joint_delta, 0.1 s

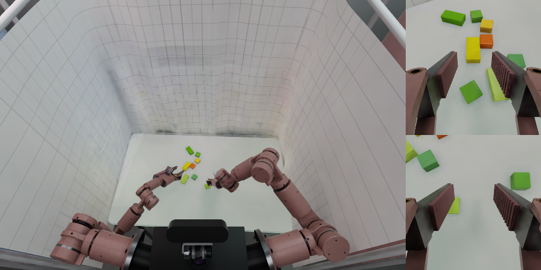R joints -141 -111 140 -94 83 36 116, 410 -69 72, 48 23 -85, 43 -90 -1, 47. L joints -84 -109 128 -116 21 66 -9, 461 134 77, 62 -44 -65, -57 -82 0, 42. Camera -132 -23 1340, 55 1 -83, 0 -100 -1

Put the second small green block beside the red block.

R437566418520421446484501 L500500500500500500500501
